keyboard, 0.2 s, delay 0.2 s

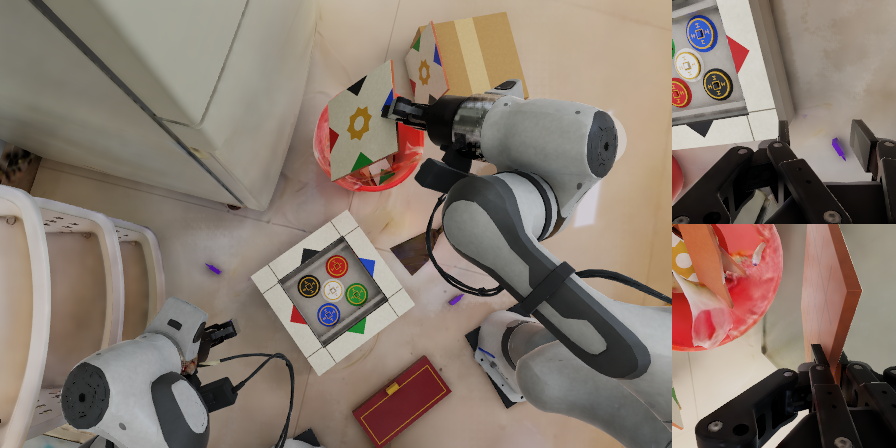R 129 692 274, -53 75 39, -80 -60 6, 8. L -172 843 -100, 23 97 9, -90 25 -35, 48. Camera 1100, 5 99 12, 100 -5 0

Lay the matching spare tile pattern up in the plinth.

R> a7 f20 s45 i1 q5 j2 x8 L> x1
